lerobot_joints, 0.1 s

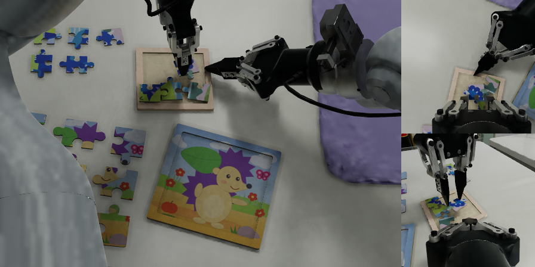R joints -3 59 -51 71 53 -17 -21, 626 48 13, 39 73 -57, 88 -47 0, 0. L joints -38 -79 107 -50 -63 32 59, 618 93 37, -6 -13 -99, -97 -23 9, 29. Camera 6 195 851, 52 -13 -85, -7 -99 11
{"right_j1.pos": -2.5, "right_j2.pos": 59.5, "right_j3.pos": -50.6, "right_j4.pos": 71.2, "right_j5.pos": 52.8, "right_j6.pos": -17.3, "right_j7.pos": -20.5, "right_grip.pos": 0, "left_j1.pos": -37.7, "left_j2.pos": -79.2, "left_j3.pos": 106.5, "left_j4.pos": -50.2, "left_j5.pos": -63.1, "left_j6.pos": 31.9, "left_j7.pos": 58.9, "left_grip.pos": 32}

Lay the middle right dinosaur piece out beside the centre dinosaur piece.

{"right_j1.pos": -2.5, "right_j2.pos": 59.4, "right_j3.pos": -50.7, "right_j4.pos": 71.1, "right_j5.pos": 52.8, "right_j6.pos": -17.6, "right_j7.pos": -20.6, "right_grip.pos": 0, "left_j1.pos": -39.0, "left_j2.pos": -75.8, "left_j3.pos": 108.2, "left_j4.pos": -51.7, "left_j5.pos": -59.8, "left_j6.pos": 25.3, "left_j7.pos": 59.2, "left_grip.pos": 24}
